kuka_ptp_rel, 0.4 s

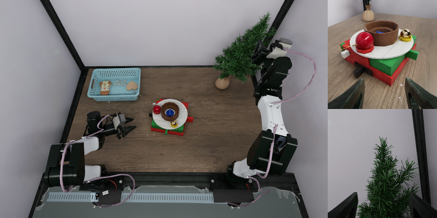R joints -18 84 70 24 -11 15, 469 -424 420, 98 -12 16, -8 -97 -23, 56. L joints 3 76 17 28 67 29, 258 166 123, 38 -90 -22, -92 -39 1, 43. Camera -168 -8 952, 52 2 -85, 0 -100 -2

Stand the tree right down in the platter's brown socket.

R: PTP_REL {A1 1.32, A2 10.52, A3 12.99, A4 -2.48, A5 1.20, A6 -0.23}
R: GRIP(56.3)
L: GRIP(44.3)
